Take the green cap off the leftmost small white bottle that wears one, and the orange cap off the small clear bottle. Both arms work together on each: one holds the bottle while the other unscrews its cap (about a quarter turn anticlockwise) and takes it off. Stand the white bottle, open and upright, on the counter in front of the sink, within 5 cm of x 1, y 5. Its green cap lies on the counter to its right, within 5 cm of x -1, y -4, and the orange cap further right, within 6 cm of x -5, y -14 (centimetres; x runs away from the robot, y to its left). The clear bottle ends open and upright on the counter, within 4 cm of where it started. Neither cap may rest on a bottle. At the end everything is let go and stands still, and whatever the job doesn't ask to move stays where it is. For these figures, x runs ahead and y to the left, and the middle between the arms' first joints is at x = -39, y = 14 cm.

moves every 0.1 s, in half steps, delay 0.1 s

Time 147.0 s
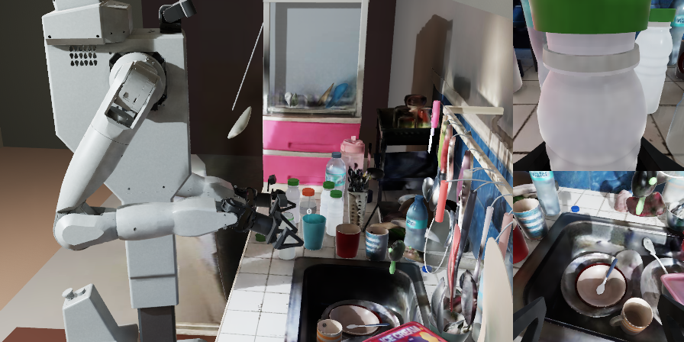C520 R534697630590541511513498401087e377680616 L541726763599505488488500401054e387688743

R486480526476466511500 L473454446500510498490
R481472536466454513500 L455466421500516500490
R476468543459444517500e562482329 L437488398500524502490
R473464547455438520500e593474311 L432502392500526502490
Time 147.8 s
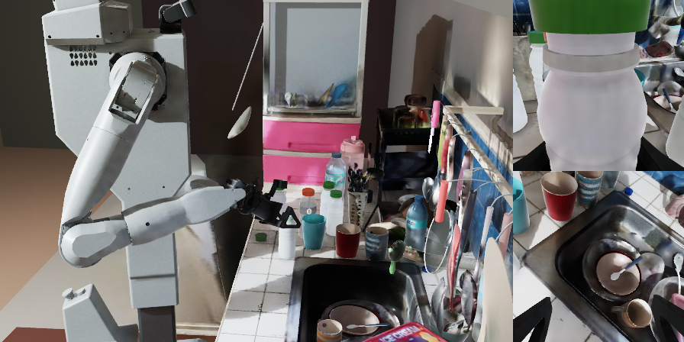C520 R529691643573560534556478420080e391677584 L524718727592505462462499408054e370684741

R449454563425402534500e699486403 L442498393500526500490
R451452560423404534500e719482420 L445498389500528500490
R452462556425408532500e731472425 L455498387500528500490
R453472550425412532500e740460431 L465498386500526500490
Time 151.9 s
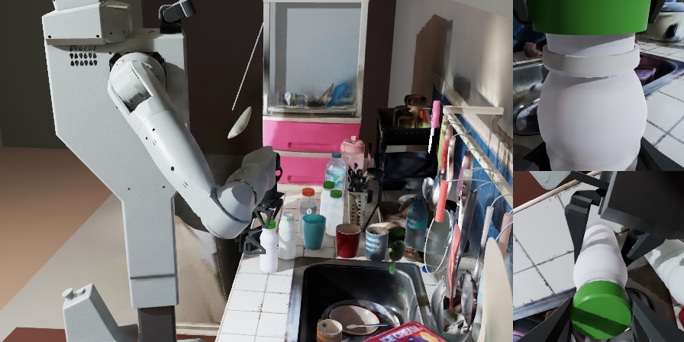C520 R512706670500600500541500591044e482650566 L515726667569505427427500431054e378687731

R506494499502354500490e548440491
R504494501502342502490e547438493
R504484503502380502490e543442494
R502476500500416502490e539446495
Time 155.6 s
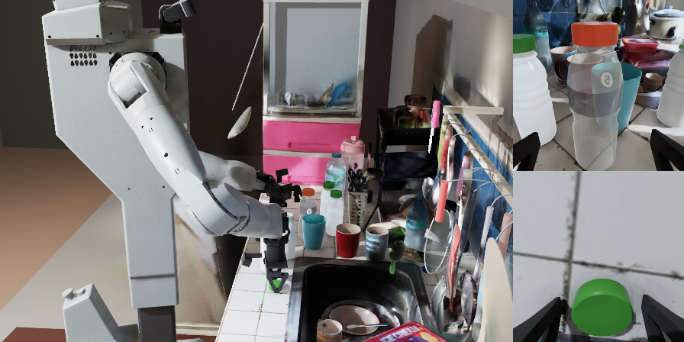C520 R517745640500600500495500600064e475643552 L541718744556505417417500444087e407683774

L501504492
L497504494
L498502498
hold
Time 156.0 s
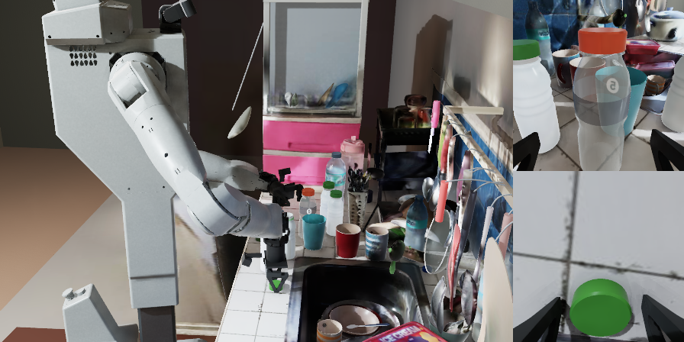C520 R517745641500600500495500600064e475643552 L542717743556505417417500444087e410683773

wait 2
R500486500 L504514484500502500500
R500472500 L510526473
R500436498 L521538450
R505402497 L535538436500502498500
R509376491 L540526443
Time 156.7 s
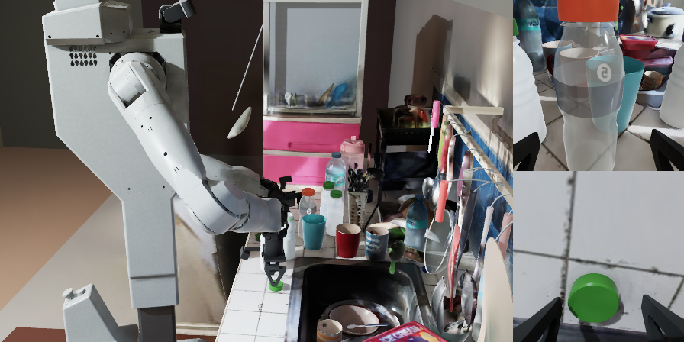C520 R515738642498600500495499600064e475640551 L543725736554506416416499446087e412684769

R510368489 L539514455
R509370505500510498500 L528506474
R514374518500516498500e505476491 L520504487
R522392545500524498500e524500517 L510502497502498498461
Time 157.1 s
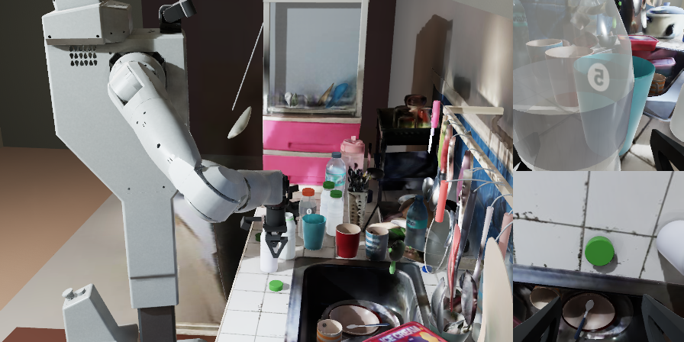C520 R517712641499600499500501600064e476632546 L549728725553504415415499447087e419686763

R520414572502528498500 L508500501502498498461
R518446600504528501500 L506498503502500498476
R531460611502530498500 L506496503500500500490
R538478618502530500500 L503496505500500500490
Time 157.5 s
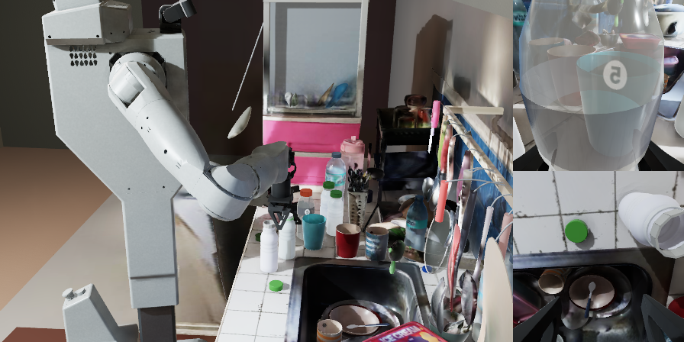C520 R522696654500600500521501598064e484634553 L549729726554505416416500446059e420686762

R541488623502532500500 L503496505500498498490
R541494625502534500500e576518610 L504498503
R540496631502534500500e577508616
R546490632502534498500e572502619
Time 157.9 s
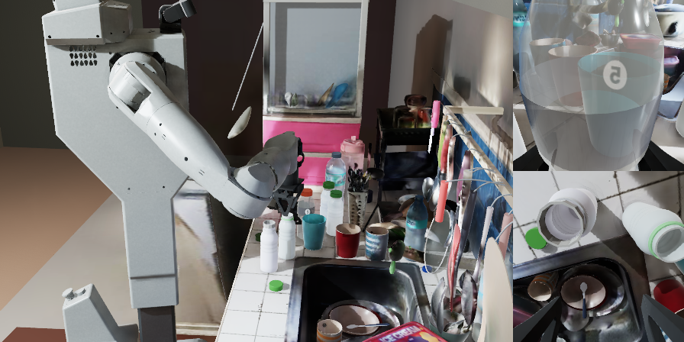C520 R529695674499600500542501591064e496641572 L550729726554505416416500446059e420686762

R548488632502536498500e564502622
R546492632500536498512e557498625
R542494631500534498512e551496626
R540494633500534500507e544492629
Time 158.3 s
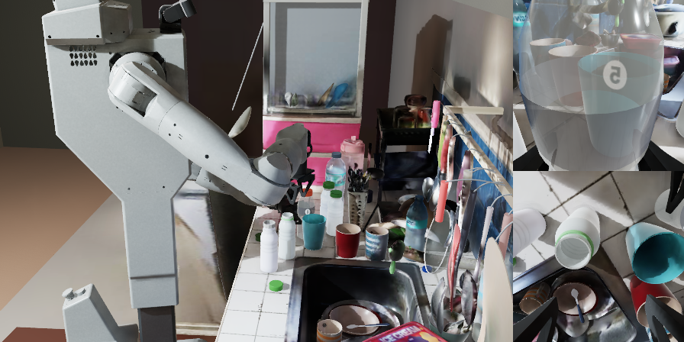C520 R538695697500600500563500578072e507641593 L550729726554505416416500446059e420686762

R542492633502536500500e538488633
R539492625502534500500e531484625
R536494616500530498500e524484618
R525494584500520498500
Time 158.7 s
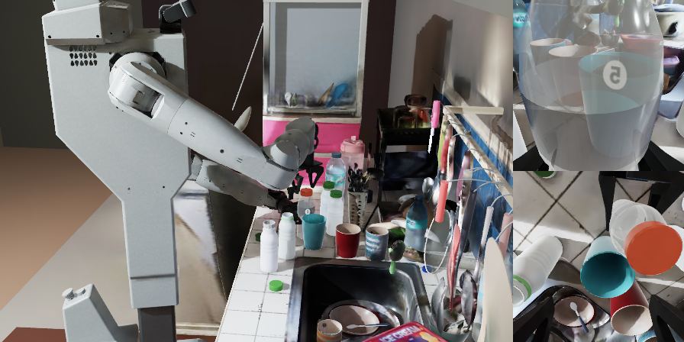C520 R546694718499600500579500561076e513640614 L550729726554505416416500446059e420686762

R513494554500512500500
R503496521
R506502499
R505502495
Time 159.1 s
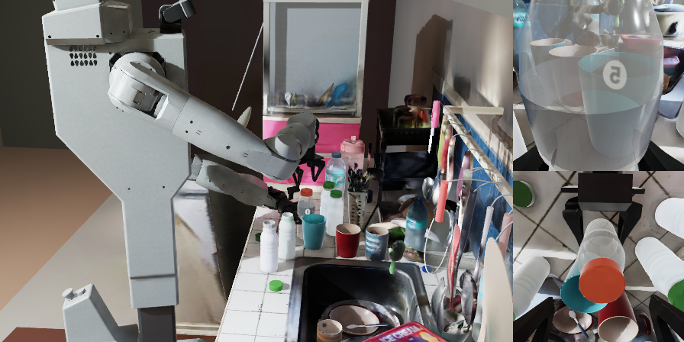C520 R547694729500600501583500556076e514639626 L550729726554505416416500446059e420686762

R503500496
hold
hold
R500514500500500498488
R500526502500500498488
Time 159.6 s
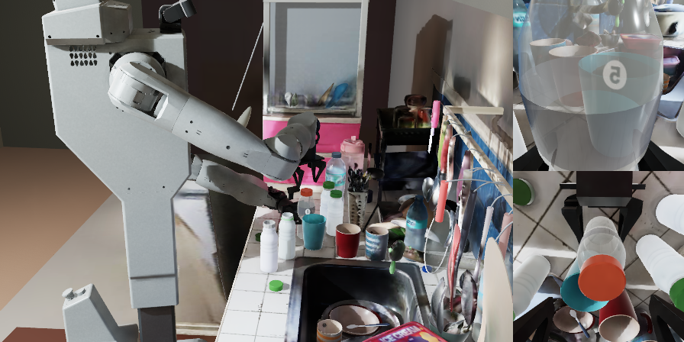C520 R548694729500600500583500555073e514639625 L550728726554504416416500446059e420686762

R499536504502500500495
R495546503
R494536503e497504504
R494522503e504494503
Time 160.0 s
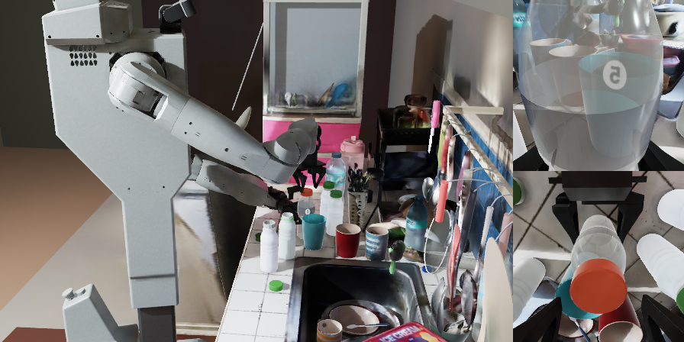C520 R549700728500600501584499554064e513641625 L550728726554504416416500446059e420686762

R497506506500498500468
R509494507501500496468
R503494506500500498482
R497496504500498500489
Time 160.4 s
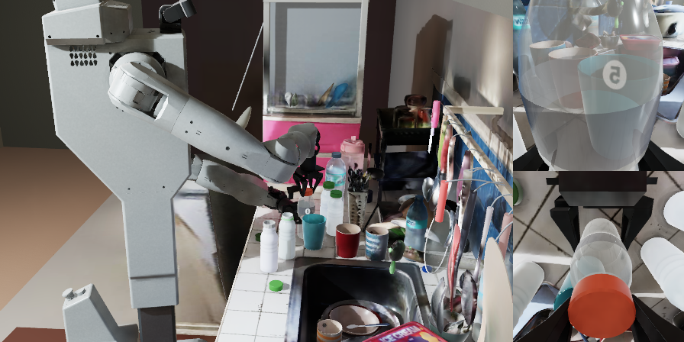C520 R548703728500600500584500554044e513641625 L550728726554504416416501446059e420686762

R497498504500468500489
R499498504500438500489
R502494502500408500490
R500494502500388500490
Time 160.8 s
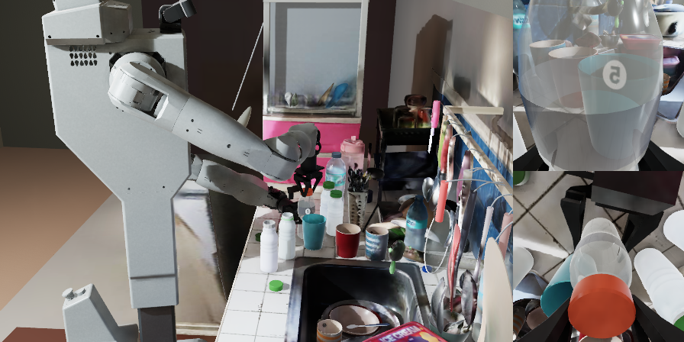C520 R549704728501600500565499576044e515638625 L550728726554504416416501446059e420686762

R500492500500372500490e527452496
R498492500500358500490e525452497
R498490500498346500490e520458499
R494490501498334502490e518462501
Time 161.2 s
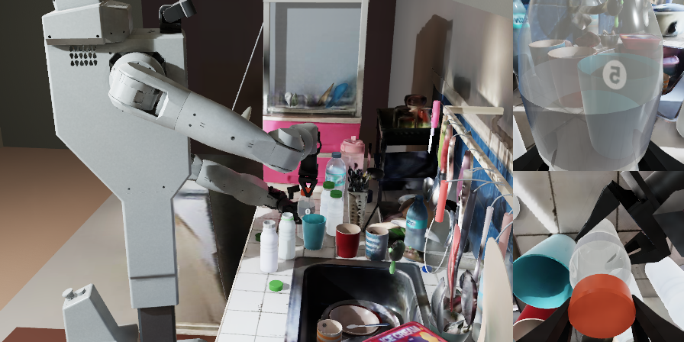C520 R549703729501600501507499600044e518633625 L550728726554504416416501446059e420686762

R492482499498370502490e516466498
R492474497497406504490e514468498
R493458495495442503490e515468494
R494448497498478502490
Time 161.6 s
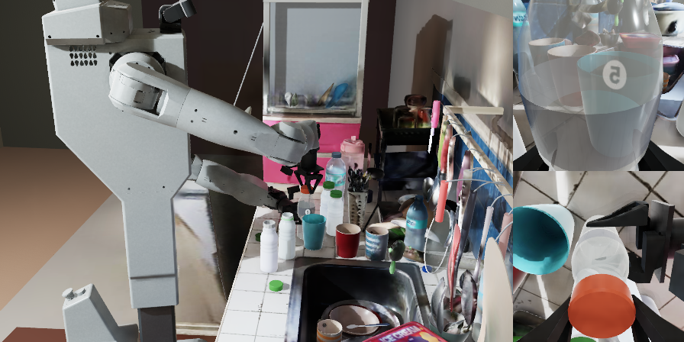C520 R548700729500600501450499587044e520628625 L550729726554505416416500446059e420686762

R498466502
R502488498
hold
hold
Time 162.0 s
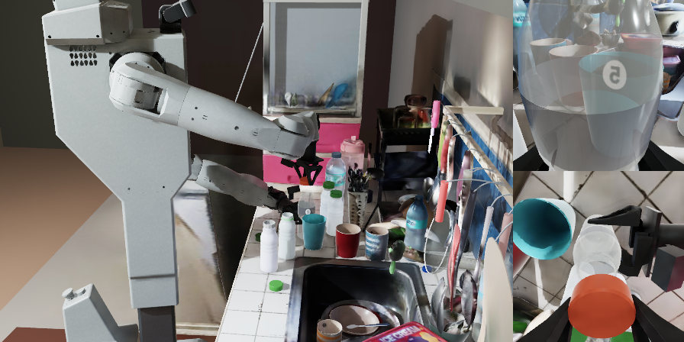C520 R548693730500600501445499583044e521625625 L550729726554505416416500446059e420686762

hold
hold
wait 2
R491502481500504500490 L498500500500502500530
R485502462500508500490 L498500500500502500530
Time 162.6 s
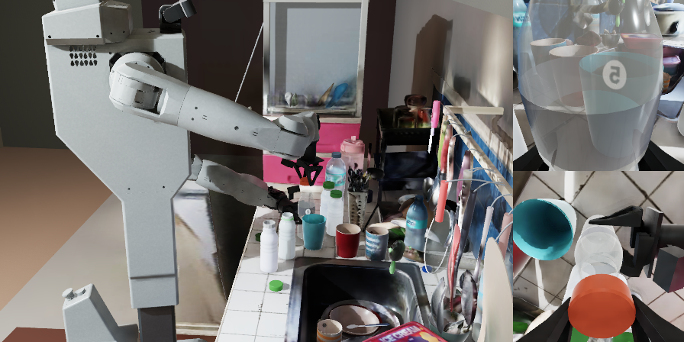C520 R548693729500600501445499584044e521625623 L550729726554505416416500446063e420686762

R475502418500514500490 L500500500500500500520
R467502386500520500490 L500500500
R461504363500524502490e471514363 L492496511
R460504355498526502490e459516357 L487492522
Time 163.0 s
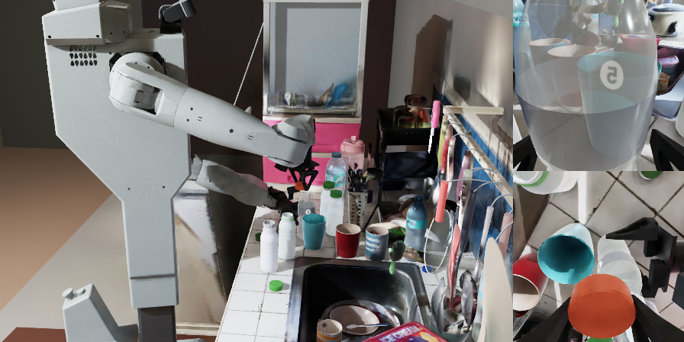C520 R542693715501600501453499588044e520625609 L550728726554504416416500446086e419686763

R454504350500528502490e450512352 L471480548
R449502347500528502490e442504349 L452478572
R448500341500528500490e433496345 L444480581
R447500333500530500490e422490340 L445484577
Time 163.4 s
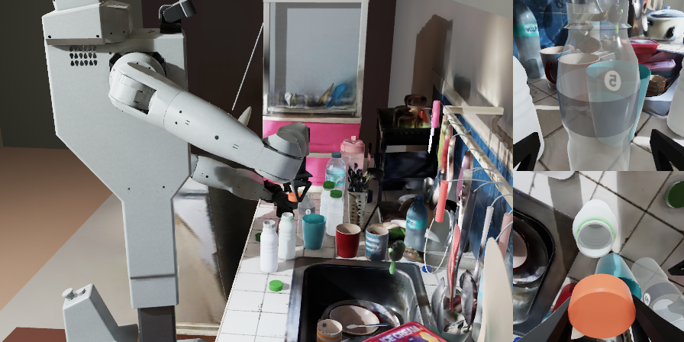C520 R535694693499600501466499594044e513627587 L545723736554503416416501446086e414685768

R444500325500532500490e408484336 L459488551
R441500318500534500490e394476334 L473492531
R438506310500536500490e380470332 L486496510
R435510303500538500490e366464332 L493498495
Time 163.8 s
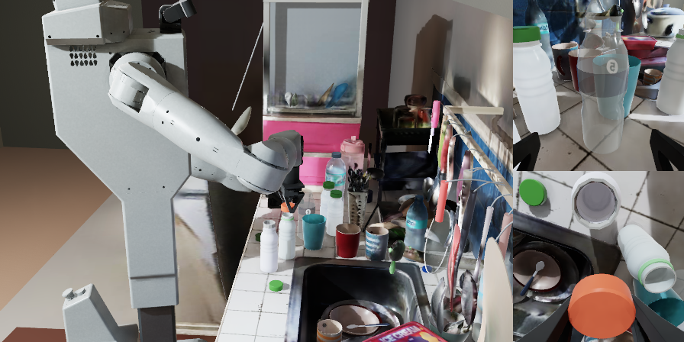C520 R528694671499600500479499598044e502626567 L538721748555505416416501445086e408682774

R434542307498538500490e358470345 L497498495
R434572309498540500490e354476358 L497502495
R434606319498540500490e359486379 L497502495
R437630330498540502490e368492401 L496502497
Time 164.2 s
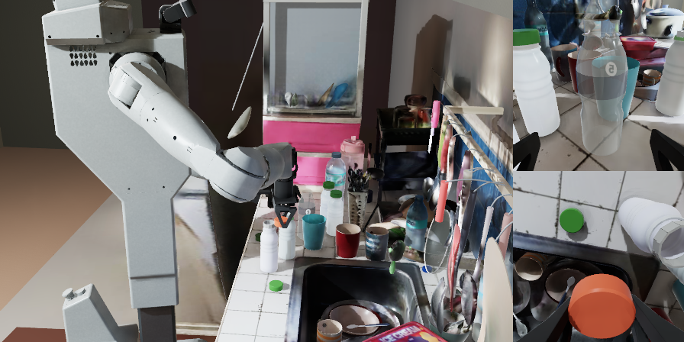C520 R522699651500600501494499600044e487623550 L538721748554505416416501446086e407682775

R439644342498532502490e384498423 L498500498
R443646361498522502490e405504444 L500500498
R458638393496514501490e435516471
R468626425498506502490
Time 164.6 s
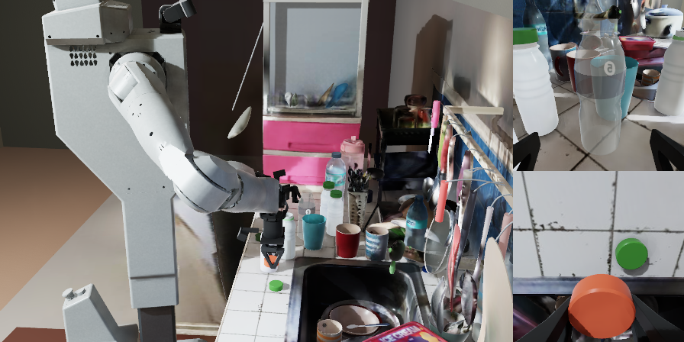C520 R514722626501600501511499599044e470623537 L538721747554505416416501446086e407682775

R478598469
R489574492
R505544511
R507528511
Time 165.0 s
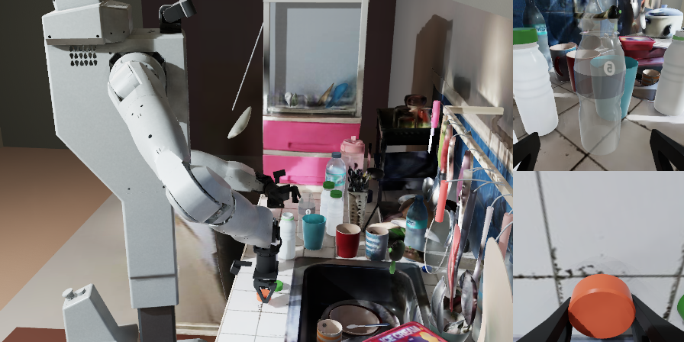C520 R510742617499600500513500599044e466628537 L537721747554505416416501446086e407682775

R503514506500500500522e495518507
R501506504500500500522e493516505
R498506500500500500515
R494506499
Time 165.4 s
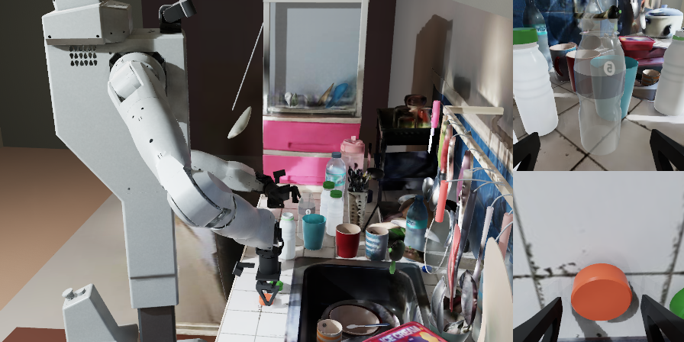C520 R511743620500600501513499599063e466631539 L537721747554505416416501446086e407682775

hold
hold
hold
R502478500
R500456500
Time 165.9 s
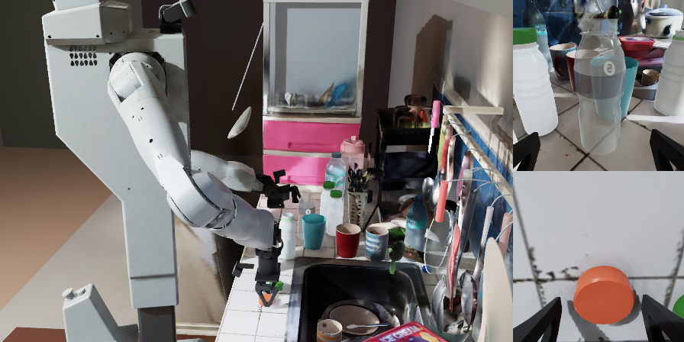C520 R511744619500600501513499599064e465630538 L537721747554505416416501446086e407682775

R500414502
R508382499
R512400498
R509434495
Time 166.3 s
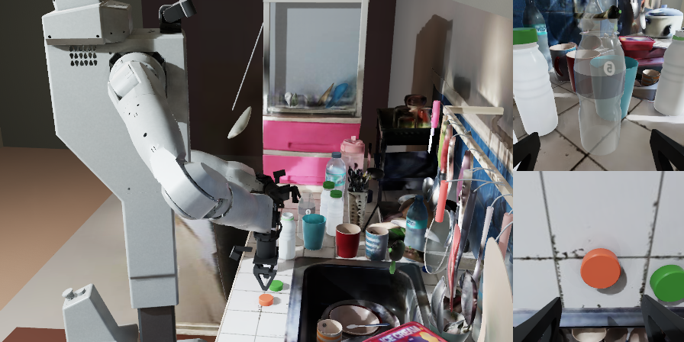C520 R510727620500600501513499599064e464624535 L537721747554505416416501446086e407682775

R501474494
R496494501
R497498506
R497498504
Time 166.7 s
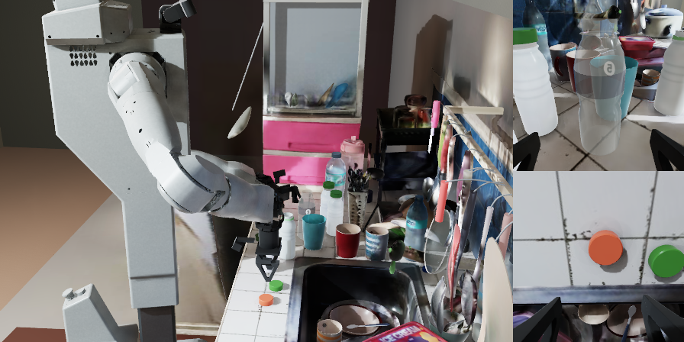C520 R512722618501600500513500599064e463620533 L537721747554505416416501446086e407682775

R497498504
R499498504
hold
hold
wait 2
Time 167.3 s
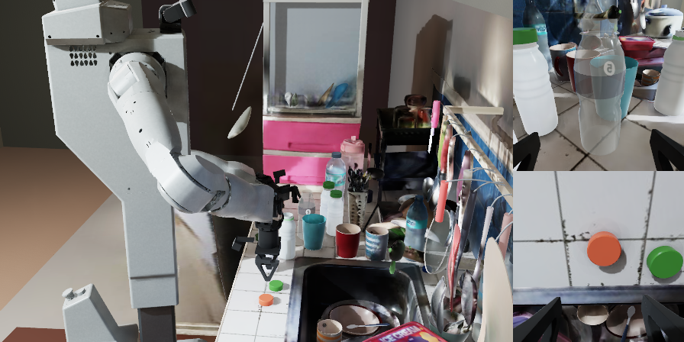C520 R511722618500600500513500599064e463620533 L537721747554505416416501446086e407682775

hold
hold
hold
hold
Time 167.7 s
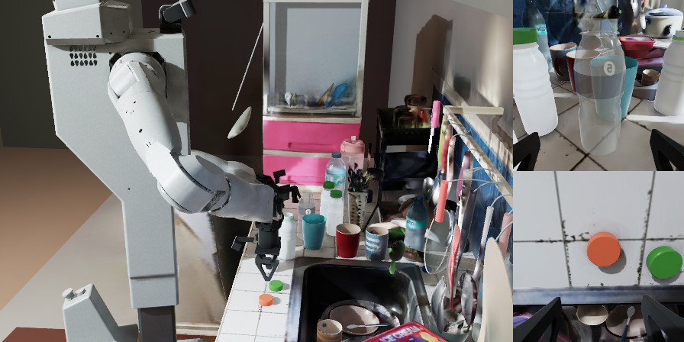C520 R511722619500600501513499599064e463620533 L537721747554505416416501446086e407682775

hold
hold
hold
hold
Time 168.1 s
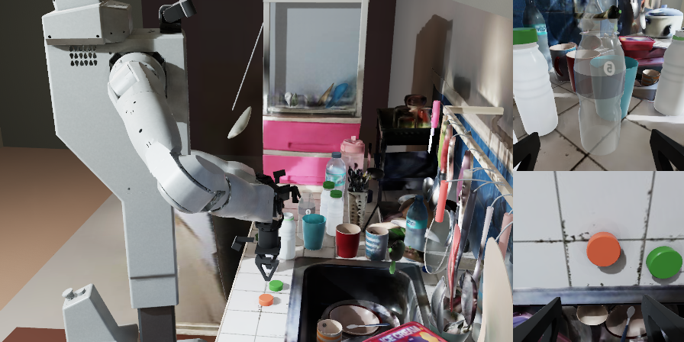C520 R511722619500600501513499599064e463620533 L537721747554505416416501446086e407682775

done
